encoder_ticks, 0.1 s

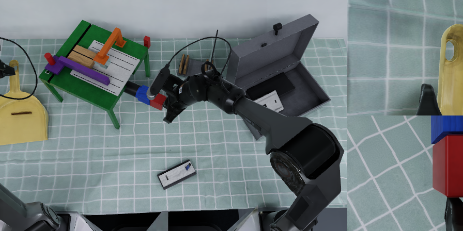R joints 35 107 -74 15 39 -38, 336 -11 98, 19 36 -91, 90 -44 1, 13. L joints 38 123 -95 -36 61 45, 441 492 96, 43 -27 -86, 5 -95 32, 52. Camera 0 2 847, 37 -3 -93, -1 -100 3
2449,3271,1204,2224,2487,1613,13,2475,3445,964,1637,2738,2564,52

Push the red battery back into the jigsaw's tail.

2446,3264,1216,2226,2486,1599,12,2475,3444,965,1628,2733,2569,52
